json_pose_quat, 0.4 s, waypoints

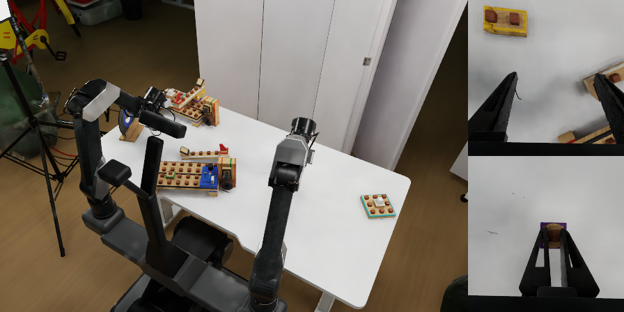R 478 -212 111, 57 16 -81, 26 -97 -1, 12. L 361 306 98, 54 -5 -84, 6 -99 10, 89. Camera -457 -517 1042, 61 38 -69, 53 -85 0
{"right": {"position": [0.478, -0.212, 0.111], "rotation": [0.045, -0.943, -0.122, -0.307], "gripper": 0.012}, "left": {"position": [0.361, 0.306, 0.098], "rotation": [0.040, 0.958, 0.044, 0.282], "gripper": 0.089}}

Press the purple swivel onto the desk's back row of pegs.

{"right": {"position": [0.421, -0.068, 0.136], "rotation": [0.058, -0.934, -0.167, -0.311], "gripper": 0.000}, "left": {"position": [0.419, 0.375, 0.078], "rotation": [0.008, 0.941, 0.003, 0.337], "gripper": 0.090}}
